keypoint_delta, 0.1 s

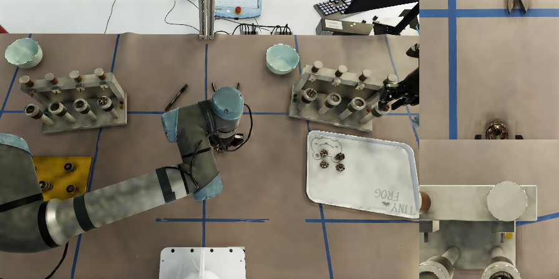R 579 652 368, 0 100 0, 98 0 -22, 39. L 41 765 265, 0 100 0, 100 0 -1, 39. Camera 802, 0 93 35, 100 0 0

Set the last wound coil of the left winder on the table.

R500503500496500501504500499 L500500500505500500496500500
